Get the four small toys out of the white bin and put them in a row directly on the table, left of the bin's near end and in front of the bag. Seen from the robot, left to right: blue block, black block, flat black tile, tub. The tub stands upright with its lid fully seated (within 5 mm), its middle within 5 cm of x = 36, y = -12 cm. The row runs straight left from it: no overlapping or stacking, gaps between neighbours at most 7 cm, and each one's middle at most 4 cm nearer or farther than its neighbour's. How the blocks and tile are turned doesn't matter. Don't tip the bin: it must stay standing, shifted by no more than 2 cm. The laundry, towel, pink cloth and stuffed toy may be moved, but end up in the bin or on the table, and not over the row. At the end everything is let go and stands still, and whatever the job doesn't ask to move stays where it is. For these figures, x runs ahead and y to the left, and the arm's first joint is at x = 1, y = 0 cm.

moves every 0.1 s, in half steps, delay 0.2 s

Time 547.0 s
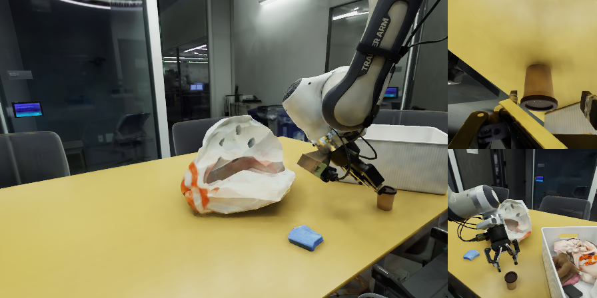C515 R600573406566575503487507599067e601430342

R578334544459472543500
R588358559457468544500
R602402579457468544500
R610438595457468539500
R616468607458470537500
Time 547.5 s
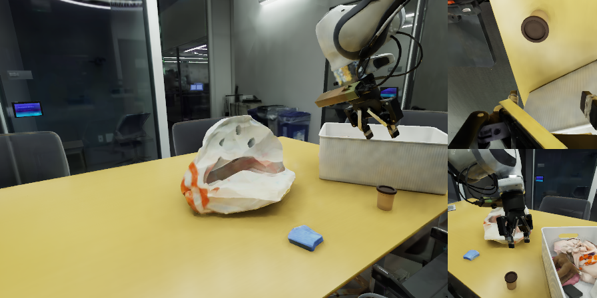C515 R611543416545589492465526590067e619422328

R616488616456472533500
R616500625457472530500
R617504631456472529500
R616534616458472528500
R615562599457472526500
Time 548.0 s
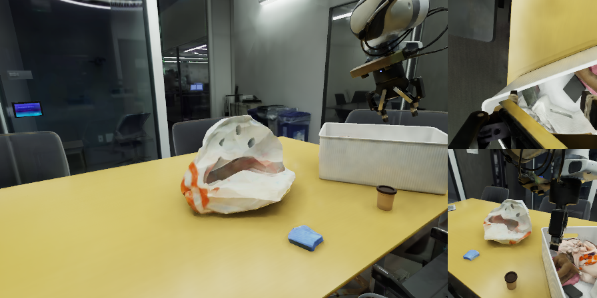C515 R633536434522594475441533573067e620427340

R591600548468482516500
R567626504479490508500
R538622474489496501500
R521606465
R511572468
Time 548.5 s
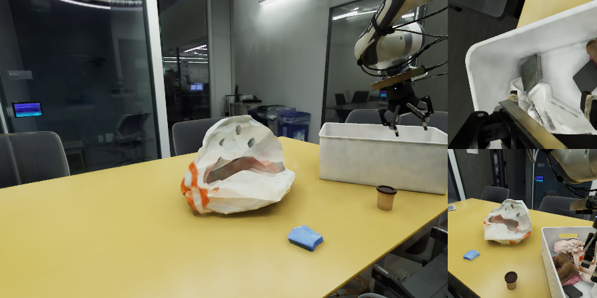C515 R651553444514590458427538557067e618442366

R509550469
R507522479
R505504488504502500500
R504494494504502500500
R504490498504502500500
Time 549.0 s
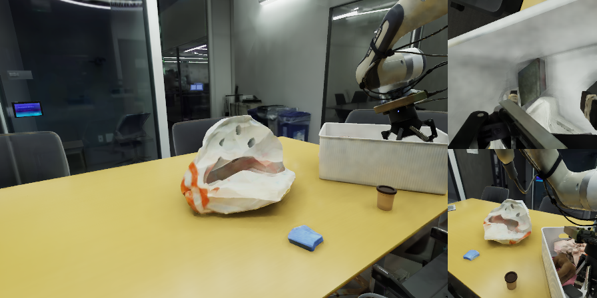C515 R653567439515589456426539555067e617445370

R504490498504502500500
R504490498504502500500
R503490496
R502490495
R501492493
R502494495
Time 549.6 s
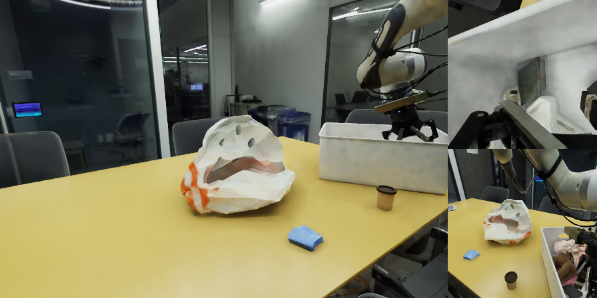C515 R654567439514589457426538556067e618445369

R501498497
hold
R504502500
R504502500
R504502500
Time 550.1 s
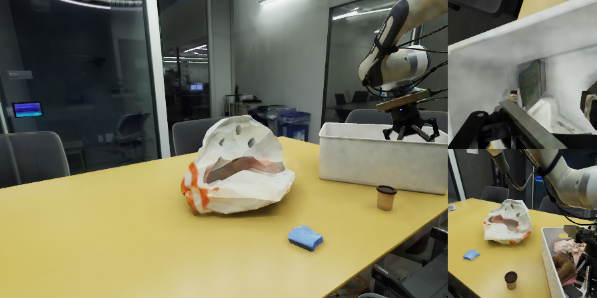C515 R653566439513590458426537556067e619444368

hold
hold
hold
R504520494
R507536483
R510554475501500502500
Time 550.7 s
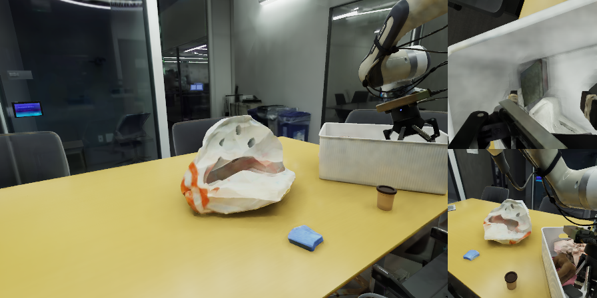C515 R654566438514590458427538556067e619444368

R511564468
R510560470
R508552476
R506544481
R506540486
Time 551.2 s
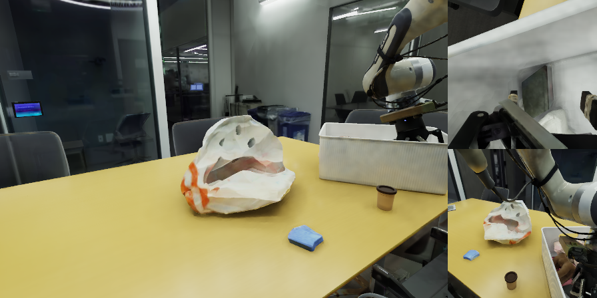C515 R655575434514590459427538557067e619444368

R505538488
R505536488
R504528494
R503518496
R501510502
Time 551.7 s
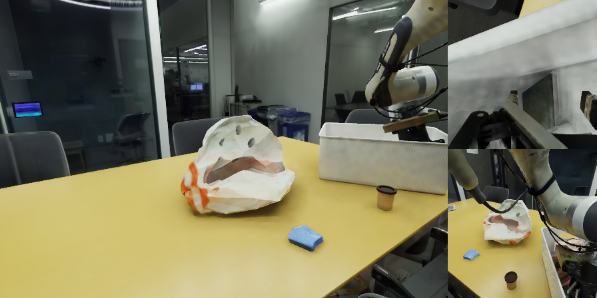C515 R656581430514590459427538557067e619445370

R501506502
R501506502
R501506502
R501506502
R499504503
R499504503
R497502504
R498502505
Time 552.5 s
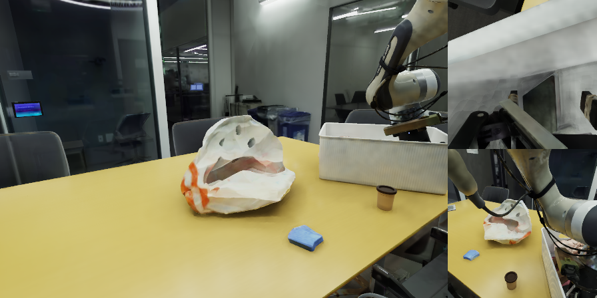C515 R657583430515590458427538557067e619446370

R498500505
R500500504
R502498504
hold
hold
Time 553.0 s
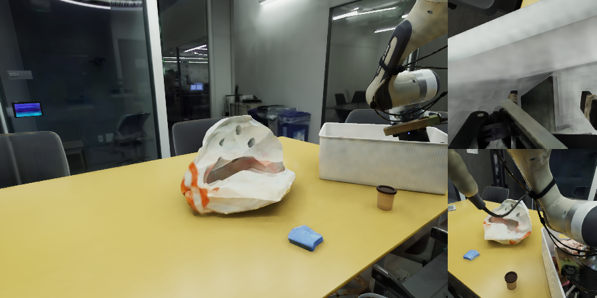C515 R656583430514590459426537557067e619446370

hold
hold
hold
R499500498498498501460
R499498498498498501460
R499498498498500501460
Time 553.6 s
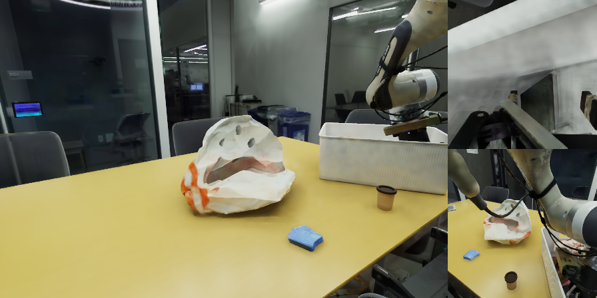C515 R657583430514590459426537557066e619446371

R499498498498500501460
R499498498497500499460
R499498498497500499460
R499498498497500499460
R499498498500500500460
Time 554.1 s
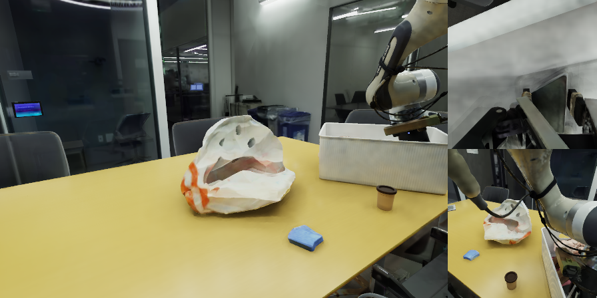C515 R657583431514590459426537556041e619446371

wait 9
R499474498
R498450501
R496414502
R499382503
R500350504
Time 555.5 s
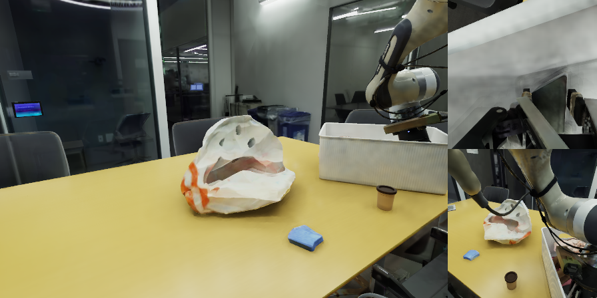C515 R656581431513590459426537556041e620445369

R503330505
R503322505
R502320504
R479336488499500494490
R456350475499500494490
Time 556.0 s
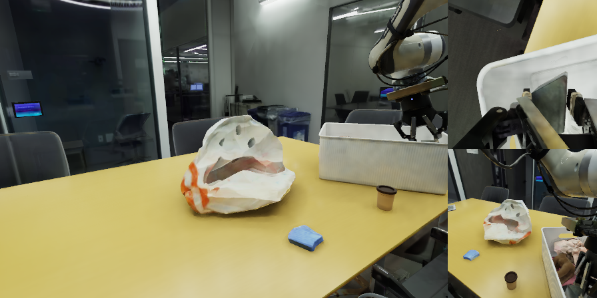C515 R655554433511590459425535556041e622436359

R417398450498500492490
R390440432498500492490
R370482415498500492490
R366506402500502491490
R368516396500502491490
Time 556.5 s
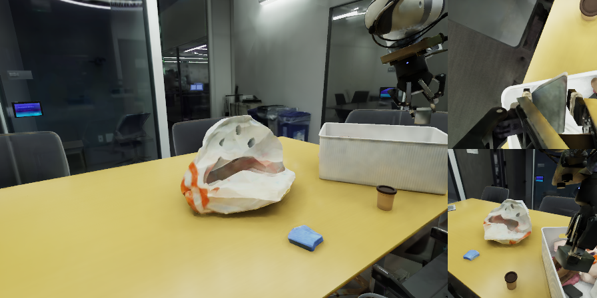C515 R642532428511590458424535556041e622428345

R370516397503502492490
R370516402504502496490
R368518405507502496490
R368530410508504498490
R366540411509506500490
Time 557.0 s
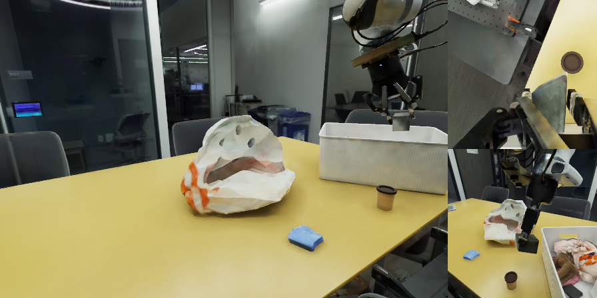C515 R615533410515588455425539553041e620424333

R371564417507506501490
R377582421507506501490
R391604429504506500490
R402620435504506500490
R411634444504506498490
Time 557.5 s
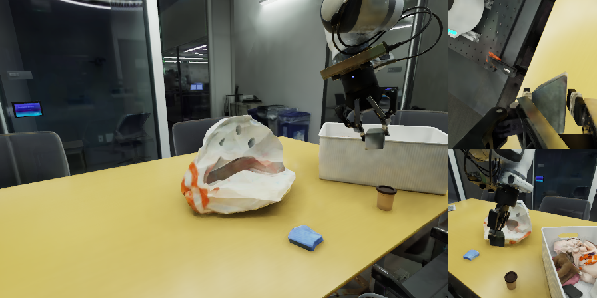C515 R590542395515589457424538553041e618422327

R415644451504506498490
R422638456504506498490
R428628463502506499490
R444608472501506497490
R457590481501508497490
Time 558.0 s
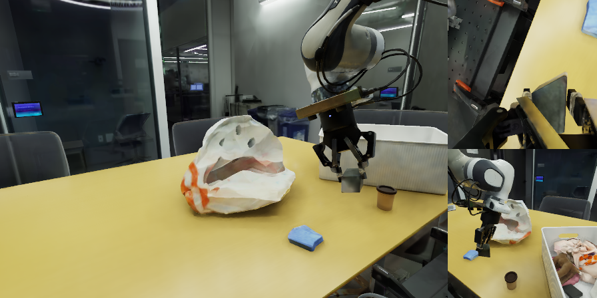C515 R574564383514590458424537553040e610425334

R471576492504508498490
R479566499504506498490
R487558504504506498490
R489554505504506498490
R487540506504506498490
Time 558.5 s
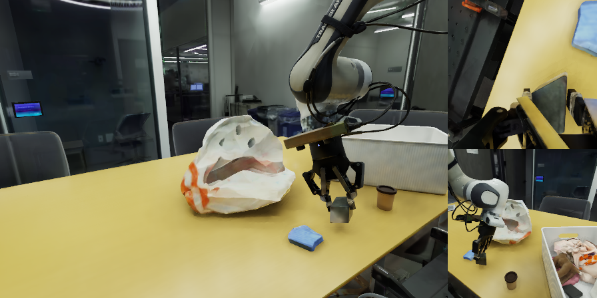C515 R568579379514589457425538554040e602429342

R487528506
R487518506
R488512508
R488510508
R490510507
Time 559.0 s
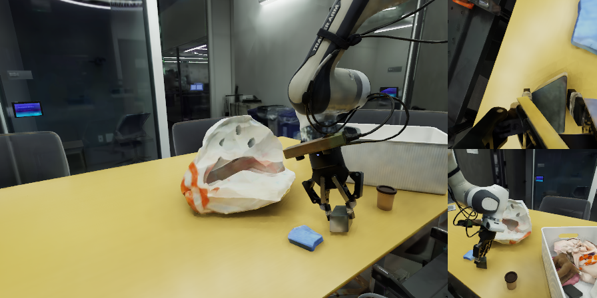C515 R568583379515589457425538554040e599432345

R495508503
R498506501
hold
hold
hold
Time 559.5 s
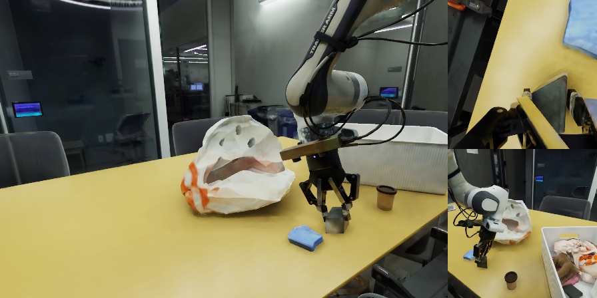C515 R566585380514590458426538556040e598432345

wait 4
R503498501500498500520
R502498499500498500520
R502498499500498500520
R500498500500498500512
R498476510
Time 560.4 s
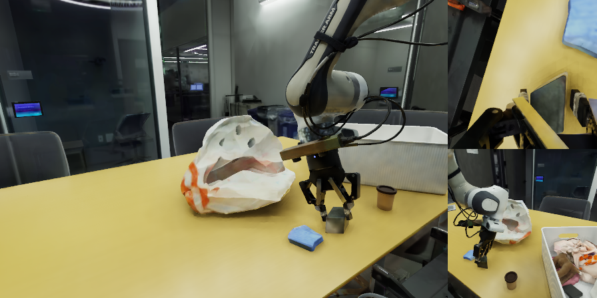C515 R566585380514590458427538556052e598432345

R495454521
R502412539501502502500
R515376553503506501500
R545354563505514502500
R573346564510520502500
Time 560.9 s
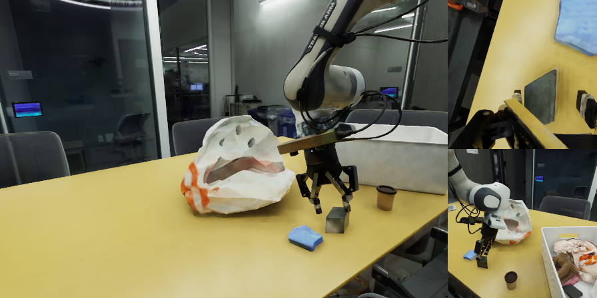C515 R565580384513590459427536557060e600431344

R594348563512526501500
R605352557513528500500
R609364557513528500500
R612374558514530502500
R618396566513530500500
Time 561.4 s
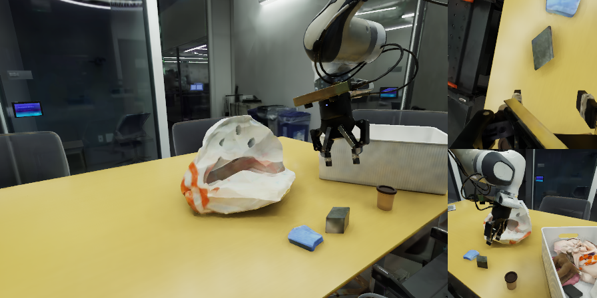C515 R577555399504593465434529570060e613424333

R626414573513532500500
R633442579513530498500
R636462584511530499500
R638478587511528499500
R637488595512526501500
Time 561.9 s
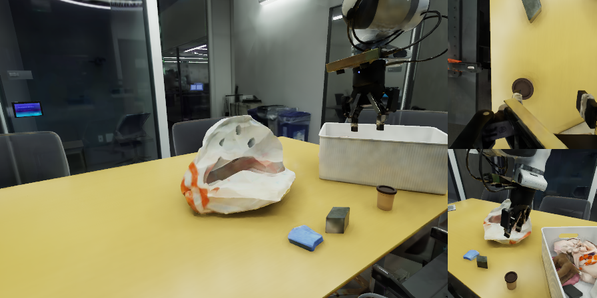C515 R598539414494597475450518584060e623422325

R637498604513524500500
R635502609514524502500
R630504612513524503500
R629504614513526504500
R624526613513526504500
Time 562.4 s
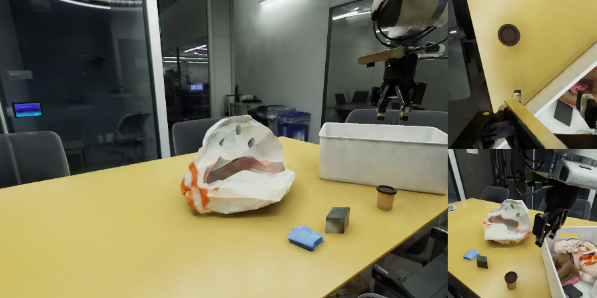C515 R624536431489598486467510594060e625423330

R618548611513528504500
R581592585508518503500
R546628560504508500500
R513638536
R495632521
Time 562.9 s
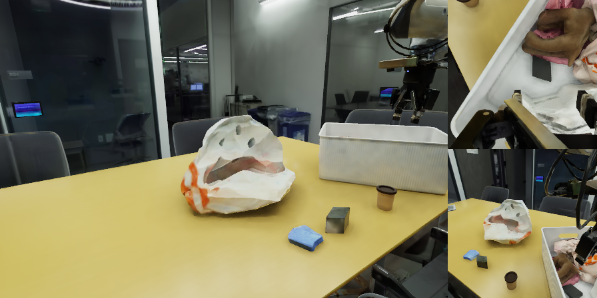C515 R645542448484599497484500599060e625428344

R488600513
R492574506
R497540504
R501516502
hold
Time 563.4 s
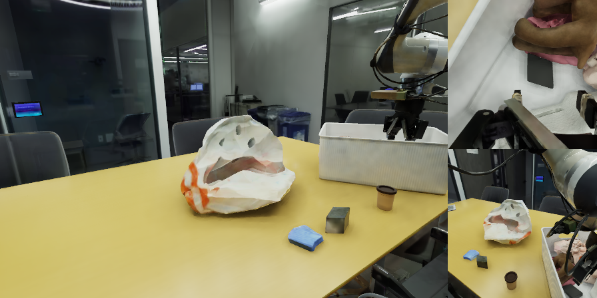C515 R644564451487599496484502599060e621435357

hold
hold
hold
hold
hold
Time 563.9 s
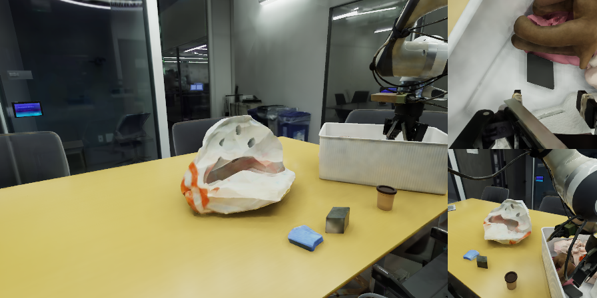C515 R645565451486599497484501599060e621436358

R498496501
R497496499
R497496499
hold
R496522496
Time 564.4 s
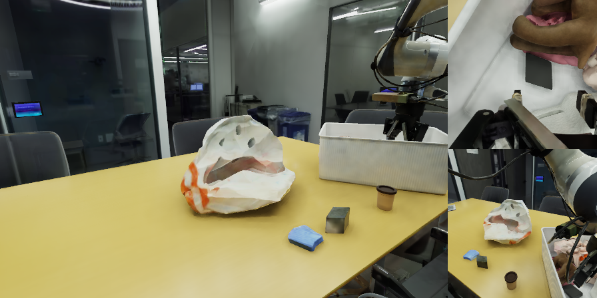C515 R645565451485599498484500599060e622436358

R493544495
R490570494498498501500
R492592493
R496592496
R499586498
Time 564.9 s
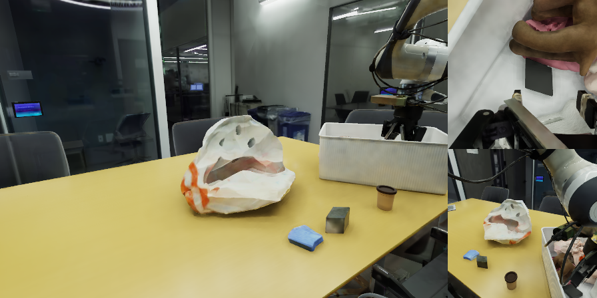C515 R643569451483599498483499599060e622437359

R500572500
R499562503
R500556504
R500552504
R503540505
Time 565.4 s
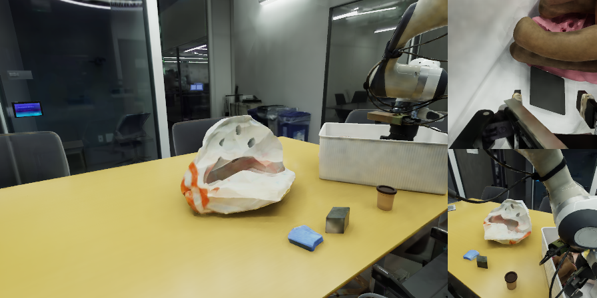C515 R641581450484599497483500599060e621441365

R505528506
R505518506
R506512508
R504510509
R504508507
